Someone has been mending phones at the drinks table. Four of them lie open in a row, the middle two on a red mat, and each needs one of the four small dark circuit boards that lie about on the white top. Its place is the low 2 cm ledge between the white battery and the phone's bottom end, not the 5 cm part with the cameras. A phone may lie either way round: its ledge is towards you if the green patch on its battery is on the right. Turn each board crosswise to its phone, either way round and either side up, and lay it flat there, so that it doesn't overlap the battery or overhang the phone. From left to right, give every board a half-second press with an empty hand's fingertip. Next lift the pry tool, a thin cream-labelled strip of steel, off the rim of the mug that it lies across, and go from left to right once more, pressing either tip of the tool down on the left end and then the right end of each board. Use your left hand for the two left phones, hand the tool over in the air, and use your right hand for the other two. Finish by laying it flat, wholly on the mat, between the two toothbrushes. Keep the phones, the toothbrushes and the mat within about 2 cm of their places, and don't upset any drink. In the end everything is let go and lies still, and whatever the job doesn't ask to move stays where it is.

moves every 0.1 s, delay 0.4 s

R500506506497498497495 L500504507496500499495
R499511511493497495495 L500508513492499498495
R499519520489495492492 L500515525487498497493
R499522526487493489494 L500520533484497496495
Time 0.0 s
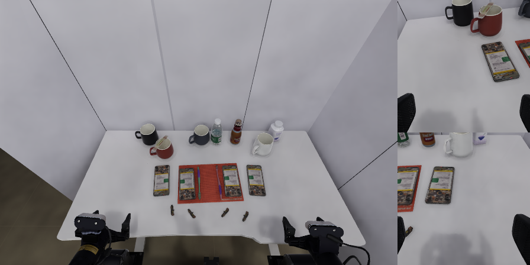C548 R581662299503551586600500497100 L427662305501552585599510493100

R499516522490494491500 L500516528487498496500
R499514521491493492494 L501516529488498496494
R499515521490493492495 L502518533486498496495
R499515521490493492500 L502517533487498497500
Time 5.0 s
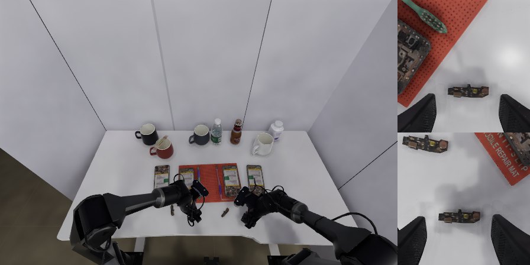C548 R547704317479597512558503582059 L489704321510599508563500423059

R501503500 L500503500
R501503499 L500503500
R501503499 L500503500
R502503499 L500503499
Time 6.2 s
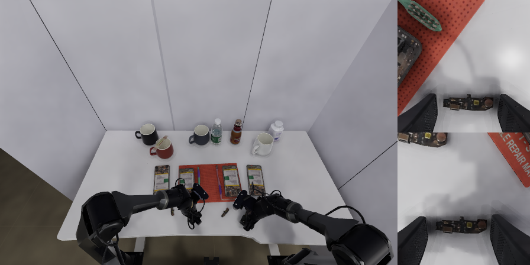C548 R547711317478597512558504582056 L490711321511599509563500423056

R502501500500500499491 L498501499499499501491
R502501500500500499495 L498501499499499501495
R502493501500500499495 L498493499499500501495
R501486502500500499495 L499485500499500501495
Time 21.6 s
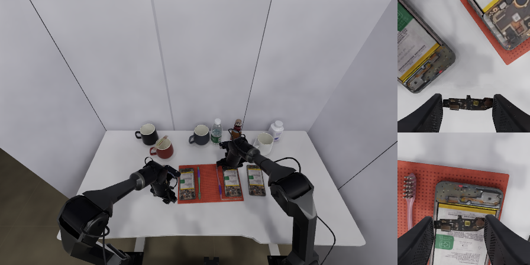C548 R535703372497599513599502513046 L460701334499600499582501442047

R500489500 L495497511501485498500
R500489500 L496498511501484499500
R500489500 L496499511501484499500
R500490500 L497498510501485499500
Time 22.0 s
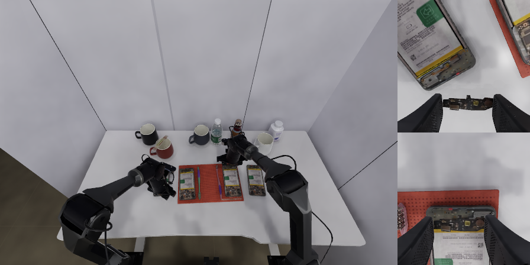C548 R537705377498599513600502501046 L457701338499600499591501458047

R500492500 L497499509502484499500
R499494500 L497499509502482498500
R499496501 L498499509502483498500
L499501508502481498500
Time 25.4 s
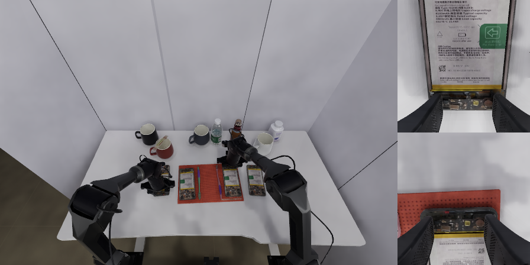C548 R537709376499599513600501498046 L454710344500600501600500509047

R501480500 L500479500
R500474500 L501474501
R500478499 L501480502
R500484499 L501487502
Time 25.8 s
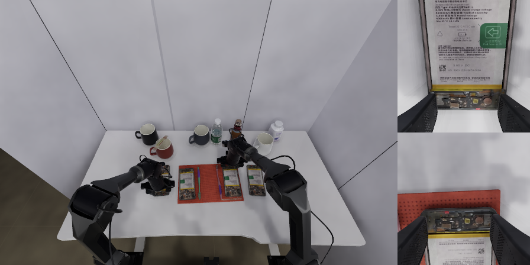C548 R537709376499599513600501498057 L454710344500600501600500509057

R499489502503500500495 L502491505502503499495
R498491506504500501495 L503492508504505498495
R498491507505500501491 L503492509505505498491
R497494507505500501491 L504495509505506498491
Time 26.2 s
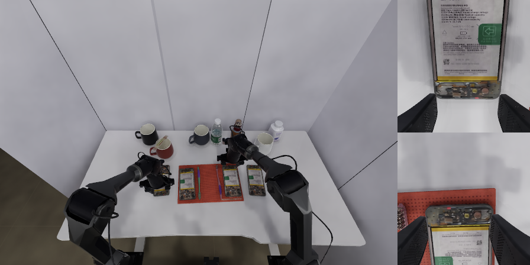C548 R537704377499599513600501498057 L454705344500600500600500509057

R497497508506500501491 L504497509506505498491
R496499507506500501491 L504499510506506498491
R497499505505500501491 L503500508505505498491
R497497503504499501491 L502499505503504499491
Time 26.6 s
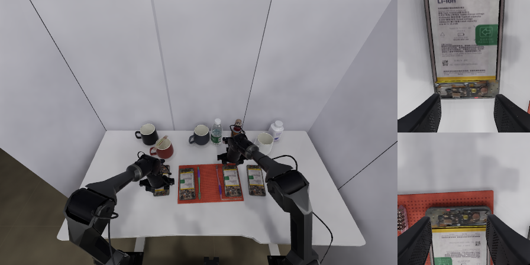C548 R537703378499599515600501498048 L454704344500600501600500505048

R498496502502499501491 L502499503502502499491
R498495501502499501491 L501498501501501499491
R498494501502499500491 L501498501501501500491
R498494501501500500491 L501498501501501500491
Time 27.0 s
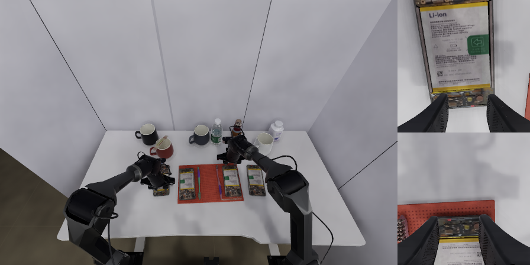C548 R537705380499598520600501498034 L455704347502600506600498500034

R498494500501500500491 L501498501501501500491
R498494500501500501491 L500498501501501500491
R498495501501500501493 L500498501501500500493
R499497501500500500494 L500499501501500500494
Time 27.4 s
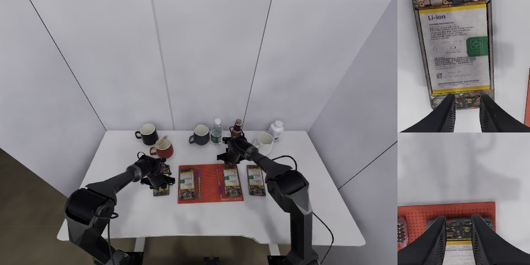C548 R537705380499598521600501498021 L455704347502600506600498500021

R499499500500500500495 L500499501501500500495
R500500500500500500495 L500499501501500500495
hold
hold
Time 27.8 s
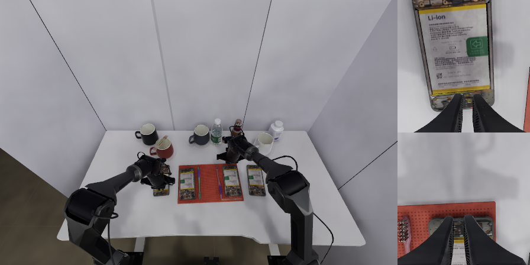C548 R537704380499598522600502498008 L455704347502600506600498500007

hold
R500501499499500500506
L499508494497501501500
L497516488494501502500
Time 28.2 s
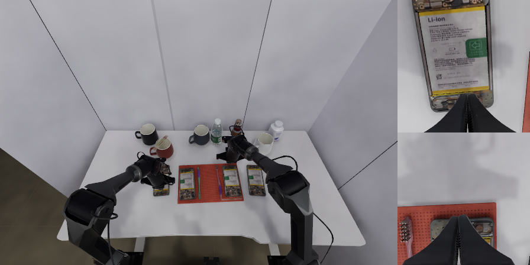C548 R536703380499597522600502498000 L455704347503600507600497500000

L496521485492501502500
L495523484491500503500
L497516489493500502500
L498510494496500501500
L499505498
L499504498
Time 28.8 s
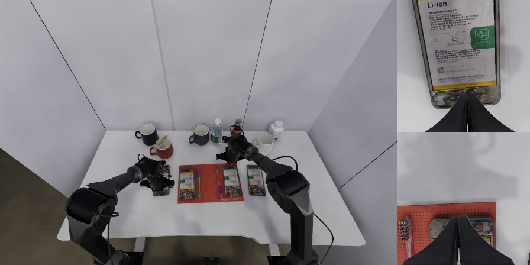C548 R536703380499598522600502498000 L454708344501600502600499499000

L499504498
L500504498
L500504498
L500504498
L500504498
L500503498
L503489508504500498500
L507476518509500496500
L511470523511500497500
L515465525511499497500
L521469529509499498500
L526475531508500499500
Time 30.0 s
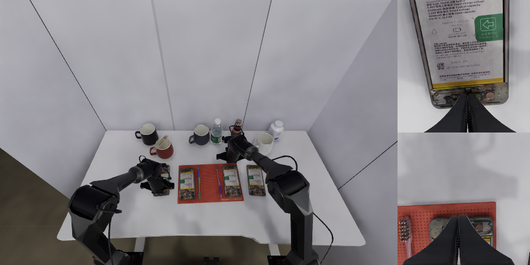C548 R536703380499598522600502498000 L454710343500600500600500499000

L527481531507500500500
L527487531506500501500
L528490533505500501500
L530491535505500500500
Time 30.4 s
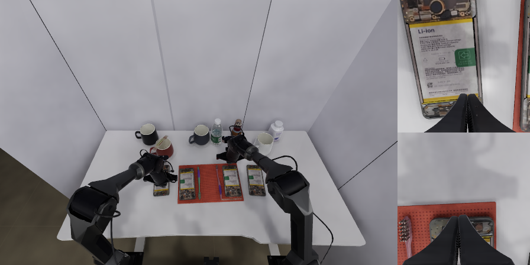C548 R536703380499598522600502498000 L459703351504600509600496499000

L521491525504500500500
L519492522505500500500
L518493522505500501500
L519493523505500500500
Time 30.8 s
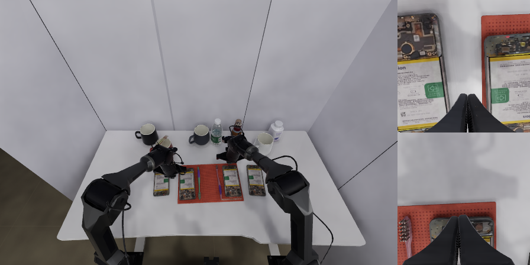C548 R536703380499598522600502498000 L469701361504599513600496499000

L518493520504500500500
L515492517504500500500
L512492513504500500500
L509493511505500500500
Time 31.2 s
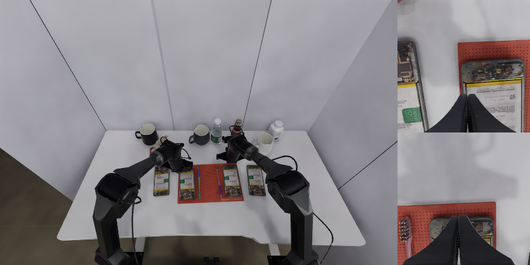C548 R536703380499598522600502498000 L475702368503599515600497499000

L508493509505500500500
L508493510505500500500
L509492512506500499500
L510492512506500499500
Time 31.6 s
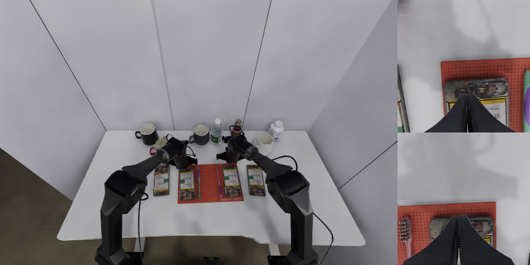C548 R536703380499598522600502498000 L479704373503599517600497499000

L509491511506500499500
L507490509505500499500
L505488508505500499500
L504488507504500499500
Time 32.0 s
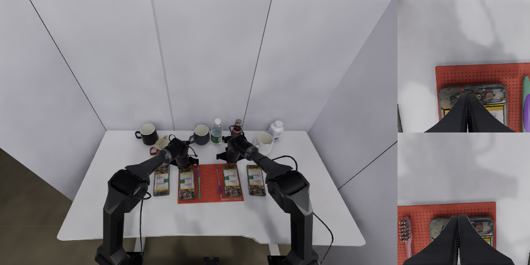C548 R536703380499598522600502498000 L481706374502598518600498499000

L504488506504500499500
L504488506504500499500
L504488505504500499500
L504489505504500499500
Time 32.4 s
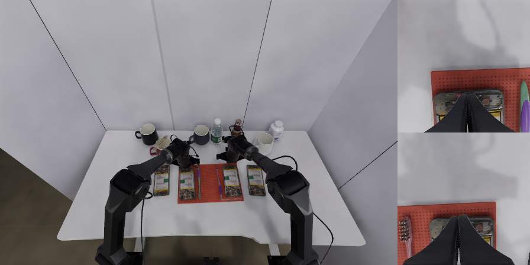C548 R536703380499598522600502498000 L482706375502598518600498499000

L503491503503500499500
L502492503
L501495502
L500498501
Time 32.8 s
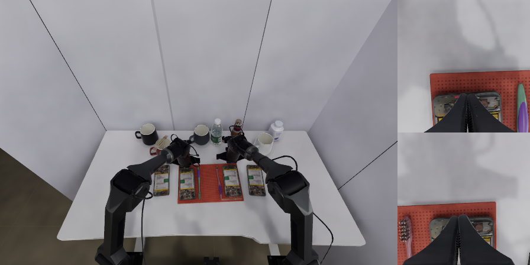C548 R536703380499598522600502498000 L482706376502598520600498499000

hold
hold
hold
R500500500501500500490 L497508496497500502500
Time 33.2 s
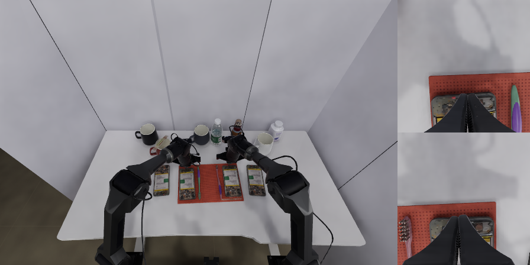C548 R536703380499598522600502498000 L483704376503598522600497499000

L496516492495500503500
L494522489493500504500
L493528486492500505500
L493524487493500504500
L495517490494500503500
L497511493496500502500
L497509494497500502500
R500498501 L497508494497500501500
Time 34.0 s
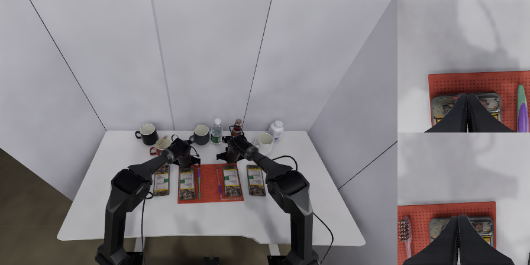C548 R536703380499598522600502498000 L482706376502598520600498499000

L497508494497500501500
L498507496497500501500
L498506496
L498505497
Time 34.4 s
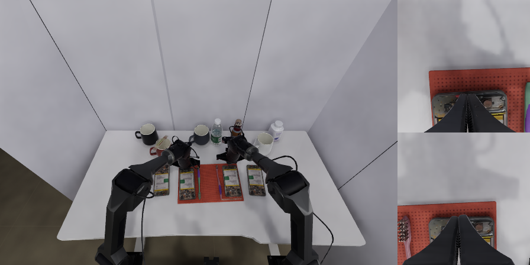C548 R536704380499598522600502498000 L482709374500598518600500499000

L499505498
R502507496497500499500 L502491504502500499500
R504515492495500498500 L505477511507500497500
R504515492495500498500 L505476511507500497500
R505520490494500497500 L505470510506500497500
R505523490493500497500 L504464508505500497500
R504519492494500498500 L503468507505501497500
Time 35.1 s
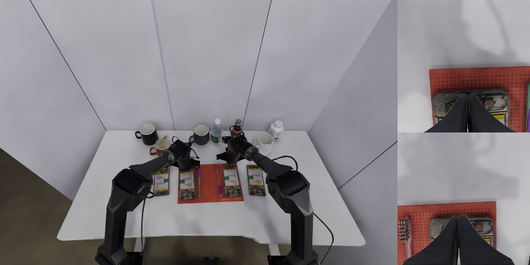C548 R536704380499598522600502498000 L481709374500599517600500499000

R503513494496500498500 L503475505504500498500
R502508496497501499500 L502482505503500498500
R502508496497501499500 L503484505504500498500
R502508496497500499500 L503486505504500498500
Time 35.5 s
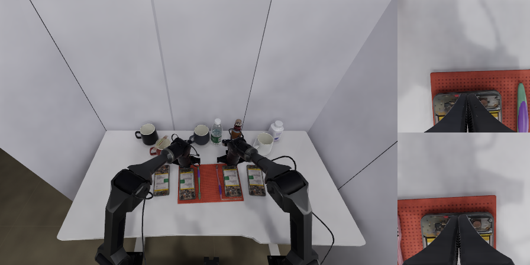C548 R537708377501598518600500498000 L482705375501598519600499500000

R502508496497500499500 L503486505504500498500
R502507497 L503488504503500498500
R501506497 L503491503
R501506497 L502495502
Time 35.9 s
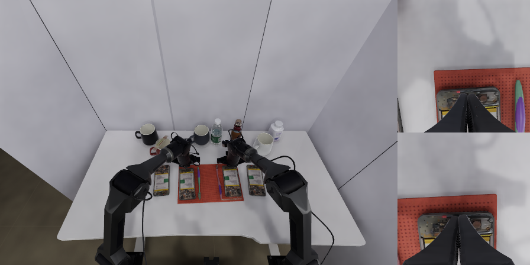C548 R538709377501599517600499498000 L482703375501598519600499499000

R500505498 L501498501
R498491504502500501500
R495477511507500503500
R495477511507500503500
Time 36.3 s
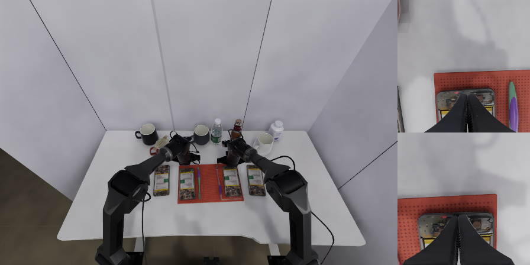C548 R538709377501599517600499498000 L482700376502598522600498499000

R501473510506500502500
R507467509506500502500
R520466509505500502500
R533468510505500502500
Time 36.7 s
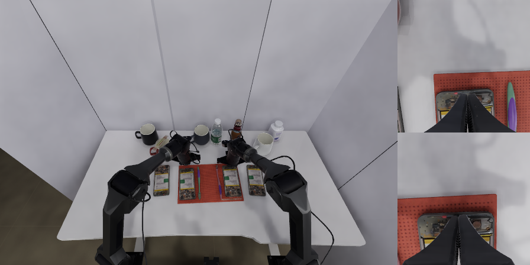C548 R538709377501599517600499498000 L482699377503598522600498499000

R530474509505500502500
R533482506504499501500
R536486505504499501500
R535487506504499501500
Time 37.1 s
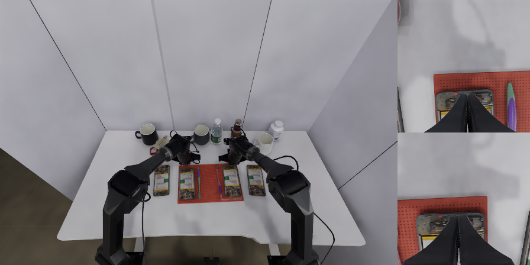C548 R541704379500598518600500498000 L483699377503597522600497499000

R533488509506499501500
R527489509507499501500
R521489509507499501500
R517489509506499501500
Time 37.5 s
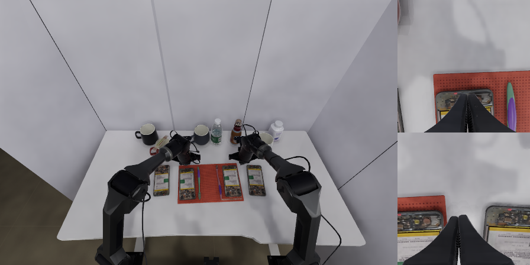C548 R553703378501599517600500498000 L483699377503597522600497499000

R513487509506499501500
R510488509506499501500
R508489508507500501500
R507490508507500501500
